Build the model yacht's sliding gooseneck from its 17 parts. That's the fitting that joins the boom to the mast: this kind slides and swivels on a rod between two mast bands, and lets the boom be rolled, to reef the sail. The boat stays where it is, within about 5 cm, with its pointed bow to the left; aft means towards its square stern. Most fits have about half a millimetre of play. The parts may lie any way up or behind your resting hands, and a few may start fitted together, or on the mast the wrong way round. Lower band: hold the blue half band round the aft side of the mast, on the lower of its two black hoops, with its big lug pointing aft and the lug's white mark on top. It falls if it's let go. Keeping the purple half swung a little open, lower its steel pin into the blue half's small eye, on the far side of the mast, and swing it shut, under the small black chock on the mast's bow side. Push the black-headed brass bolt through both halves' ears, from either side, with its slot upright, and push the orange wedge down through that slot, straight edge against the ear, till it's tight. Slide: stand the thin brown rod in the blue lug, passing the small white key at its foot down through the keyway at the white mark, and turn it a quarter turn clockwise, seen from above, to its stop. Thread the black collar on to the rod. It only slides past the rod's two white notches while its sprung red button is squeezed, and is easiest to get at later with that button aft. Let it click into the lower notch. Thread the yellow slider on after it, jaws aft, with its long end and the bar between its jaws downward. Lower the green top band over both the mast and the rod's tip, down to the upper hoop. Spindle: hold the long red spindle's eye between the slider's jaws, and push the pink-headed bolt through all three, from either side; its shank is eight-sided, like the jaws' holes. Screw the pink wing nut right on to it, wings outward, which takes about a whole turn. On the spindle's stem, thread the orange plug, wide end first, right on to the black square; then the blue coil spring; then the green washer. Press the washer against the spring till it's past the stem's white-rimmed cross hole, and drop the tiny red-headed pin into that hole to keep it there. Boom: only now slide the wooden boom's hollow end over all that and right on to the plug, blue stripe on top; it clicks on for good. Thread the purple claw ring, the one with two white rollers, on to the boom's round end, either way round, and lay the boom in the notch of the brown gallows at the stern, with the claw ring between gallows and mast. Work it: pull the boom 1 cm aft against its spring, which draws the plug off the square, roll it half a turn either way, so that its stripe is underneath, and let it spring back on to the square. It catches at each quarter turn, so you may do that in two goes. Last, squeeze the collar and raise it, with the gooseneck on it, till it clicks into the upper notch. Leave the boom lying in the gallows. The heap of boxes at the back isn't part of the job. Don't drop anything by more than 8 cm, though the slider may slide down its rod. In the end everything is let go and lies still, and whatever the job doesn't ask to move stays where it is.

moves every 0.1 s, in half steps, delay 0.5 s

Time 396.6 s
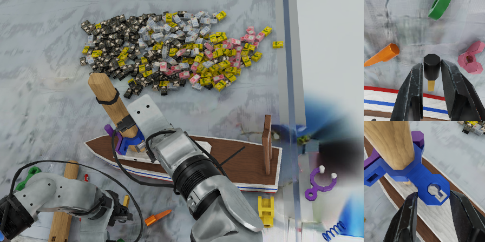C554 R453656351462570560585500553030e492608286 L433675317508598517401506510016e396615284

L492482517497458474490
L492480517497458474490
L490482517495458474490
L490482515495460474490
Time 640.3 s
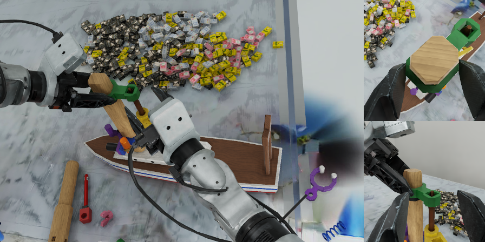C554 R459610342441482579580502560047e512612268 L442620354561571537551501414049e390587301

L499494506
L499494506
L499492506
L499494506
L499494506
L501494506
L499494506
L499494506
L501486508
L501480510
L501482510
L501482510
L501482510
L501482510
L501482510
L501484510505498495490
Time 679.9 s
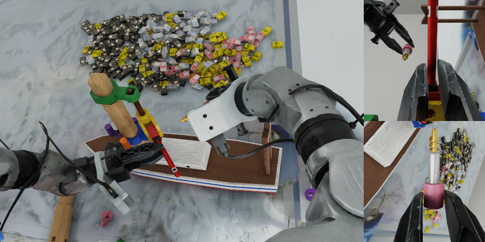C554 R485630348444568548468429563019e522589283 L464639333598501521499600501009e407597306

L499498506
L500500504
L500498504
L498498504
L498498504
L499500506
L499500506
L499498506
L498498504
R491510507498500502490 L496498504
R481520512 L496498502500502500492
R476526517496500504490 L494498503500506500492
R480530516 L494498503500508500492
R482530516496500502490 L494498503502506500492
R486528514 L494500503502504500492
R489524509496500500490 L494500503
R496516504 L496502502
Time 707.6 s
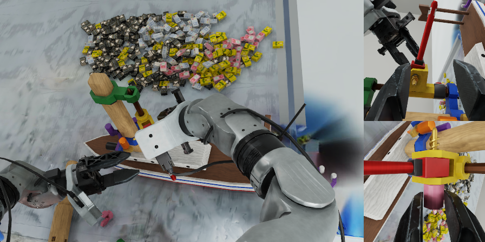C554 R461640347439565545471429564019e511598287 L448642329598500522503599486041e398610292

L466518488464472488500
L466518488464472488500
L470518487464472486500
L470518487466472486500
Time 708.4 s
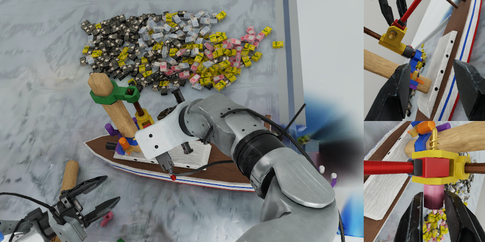C554 R461640347439565545471429564019e511598287 L436651323586505551525582449041e392616276

L476526487462472488500e491494455
L476526487462472488500e487490459
L480530482460474489500
L480534480460474487500
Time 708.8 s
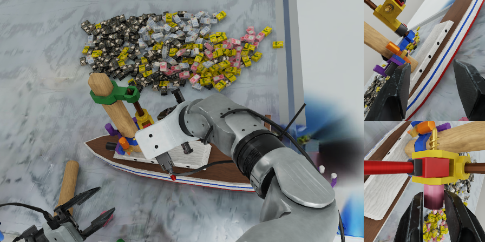C554 R461640347439565545471429564019e511598287 L432655319577512562540567438041e391617267

L480536480460474489500
L480536480460474489500
L482538480458474489500
L482538480458474489500
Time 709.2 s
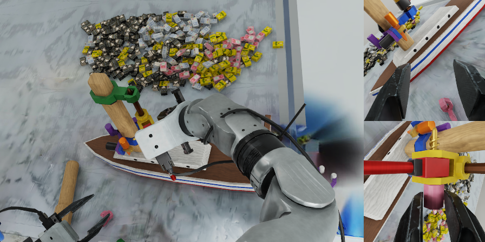C554 R461640347439565545471429564019e511598287 L428659318567521571555550433041e389617259

L484538482461476491500
L486536482465480492500
L488532481471484493500
L492522483481492496500
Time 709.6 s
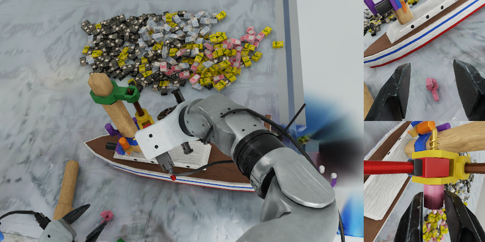C554 R461640347439565545471429564019e511598287 L424664316557532575569531435041e389616254

L494520485483494496500
L494518485484494498500
L494520483484494498500
L494518485486494498500
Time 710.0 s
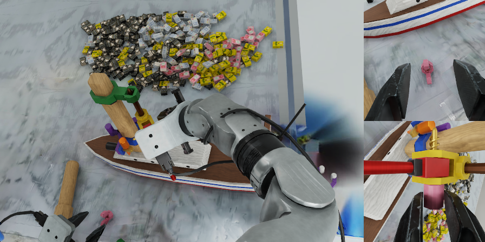C554 R461640347439565545471429564019e511598287 L421669315549544576579514441041e388615251

L492518485486494498500
L492518485486492498500
L496516484488494497500
L496512486492498499500
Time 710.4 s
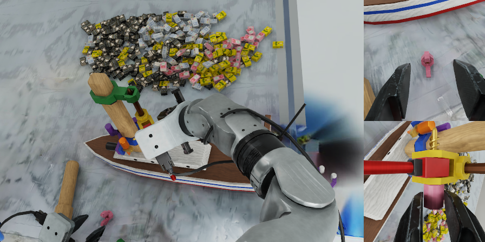C554 R461640347439565545471429564019e511598287 L420671315546548574583507444041e388615251

L498508486494500501500
L498508484
L498508486
L498506486
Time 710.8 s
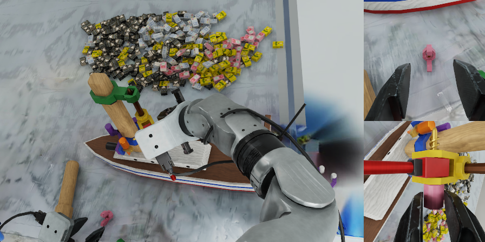C554 R461640347439565545471429564019e511598287 L419673314544552573585502448041e388615251

L498506486
L498506486
L498506486
L498506486
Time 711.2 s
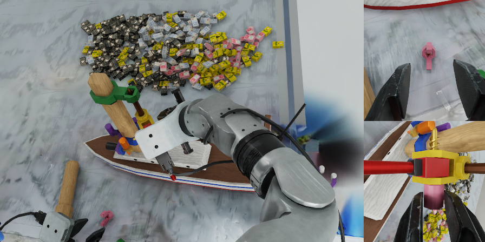C554 R461640347439565545471429564019e511598287 L419673314543553573586501448041e388615251

L498506486
L499508488
L498508486
L496508486
L496508484
L498508484
L496508486
L498508486
L498508486
L496508484
L496508484
L498508486
L498508486
L498508486
L496508484
L498508484
L495512478
L495514476
L495516474
L497514476
L498510480
L500508482
L503504490
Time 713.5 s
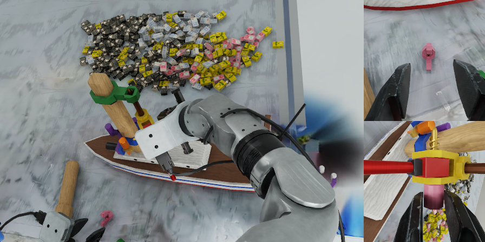C554 R461640347439565545471429564019e511598287 L419673314543553573586501449041e389615250

L504498498
L504500496
L501504490
L499506490
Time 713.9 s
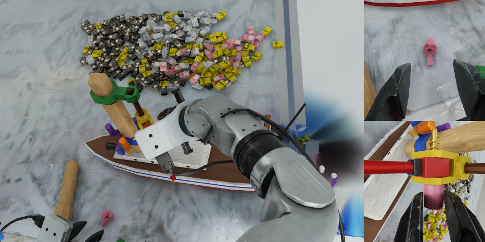C554 R461640347439565545471429564019e511598287 L418674313543553574586500450041e389615250

L499506490
L499506488
L499506488
L499506488
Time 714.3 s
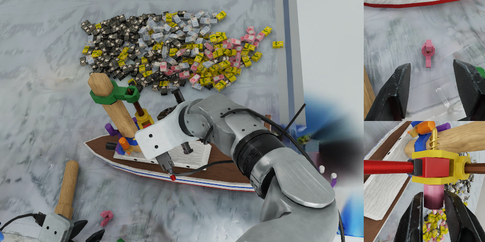C554 R461640347439565545471429564019e511598287 L419674313543554573586500449041e388615250

L499506488
L499506488
L499506488
L501504490
L501504490
L501504490
L499504490
L499504490
L501504494
L501504494
L501504492
L501504492
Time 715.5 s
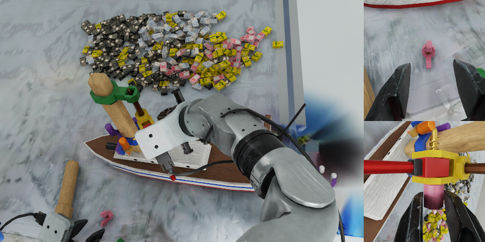C554 R461640347439565545471429564019e511598287 L419674314543554573586500449041e388615250

L501504492
L501504494
L499504494
L499504492
L501504492
L499504494
L502506496
L502508500
L502512500
L502514500
L504514500498504500500
L504514500
L504512502
L504512500
L504510502
L506510501
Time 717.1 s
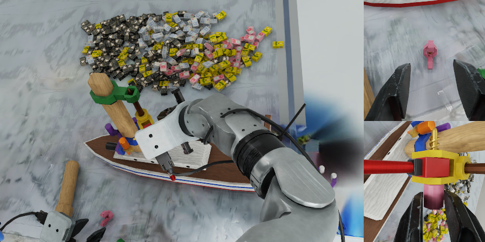C554 R461640347439565545471429564019e511598287 L419675315543554572586500449041e389615251

L506512501
L506512499
L506512499
L506510499
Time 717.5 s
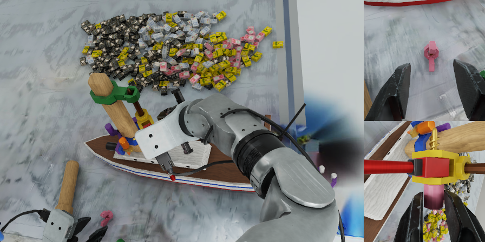C554 R461640347439565545471429564019e511598287 L419676316543554572586500448041e390616253

L506510499
L506510499
L508510501
L508510501
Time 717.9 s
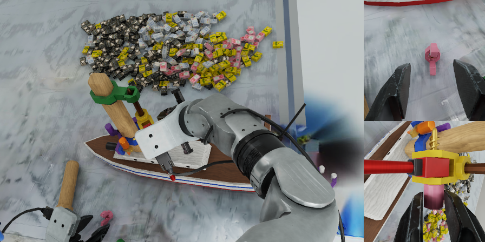C554 R461640347439565545471429564019e511598287 L420677317543554572586500449041e391617254

L506510499
L506510499
L508510501
L508510503
